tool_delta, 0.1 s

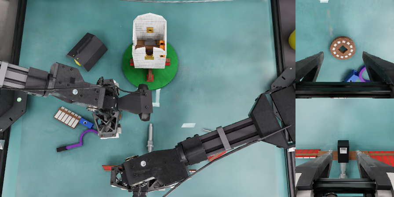R -16 722 -60, 9 98 -15, -100 9 1, 38. L -115 742 120, 3 100 -1, 8 -1 -100, 65. Camera 786, -2 98 22, 100 2 0

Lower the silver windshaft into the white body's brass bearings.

R497497522503500501501 L494498517500497500501
